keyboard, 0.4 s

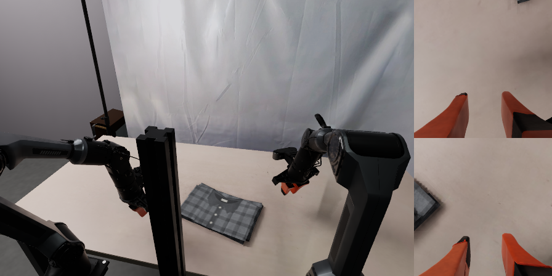R 279 526 582, -9 98 19, 95 2 32, 30. L -209 532 501, 13 98 14, 75 0 -66, 32. Camera 620, 0 49 87, 100 0 0

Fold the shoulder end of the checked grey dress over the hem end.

R> a1 L> x1
